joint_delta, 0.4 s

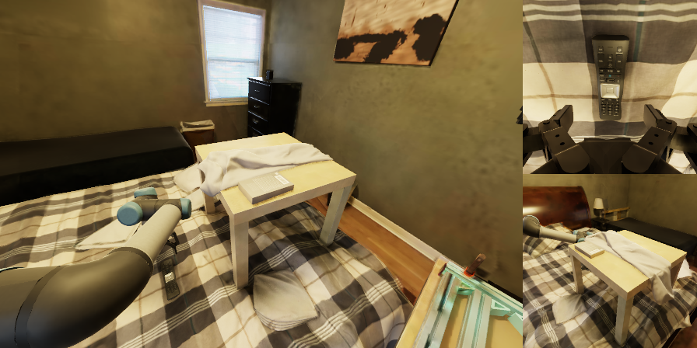R joints -212 -40 59 -86 -100 -23, 635 -294 50, -42 6 -91, -13 -99 -1, 80. Camera -2 -247 793, 64 -57 -51, -64 -77 5

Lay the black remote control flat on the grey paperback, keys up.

R491504598395491488493
